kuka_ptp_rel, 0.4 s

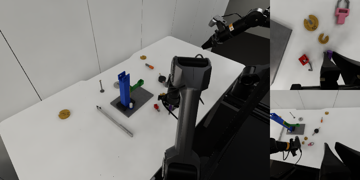R joints 11 45 -41 0 49 6, 229 -257 281, 64 14 -75, 11 -99 -10, 24. L joints -55 123 -66 -3 27 9, 223 -21 14, 9 -14 -99, -87 -49 -1, 22. Camera -30 517 686, 50 -52 -69, -72 -69 0

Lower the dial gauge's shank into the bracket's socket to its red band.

R: PTP_REL {A1 3.65, A2 2.18, A3 0.40, A4 -3.97, A5 -0.94, A6 6.70}
R: GRIP(24.1)
L: PTP_REL {A1 0.12, A2 -1.93, A3 0.56, A4 0.09, A5 1.45, A6 0.00}
L: GRIP(27.0)
